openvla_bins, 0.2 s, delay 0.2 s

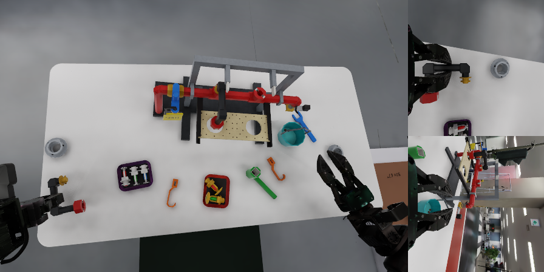R 361 59 746, -46 -85 25, 88 -40 25, 28. L -434 177 722, -11 -4 99, 98 -19 11, 18. Camera 850, 16 -25 -95

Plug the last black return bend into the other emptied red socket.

93 140 118 131 96 144 77 162 116 118 132 135 127 0
